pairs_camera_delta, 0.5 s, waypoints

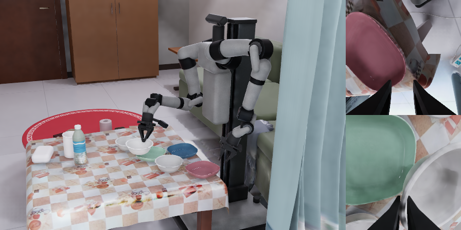R -143 124 1917, -14 99 -7, -29 -11 -95, 8. L 229 203 1752, -38 87 33, 91 41 -4, 26. Camera 873, 0 -94 -34

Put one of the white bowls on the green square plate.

R: position x=+25 y=-3 z=+43 rotation rx=+0.7 ry=-3.1 rz=-2.1 grip=-8 | L: position x=+0 y=+0 z=+1 rotation rx=+0.1 ry=+0.2 rz=-0.1 grip=+1
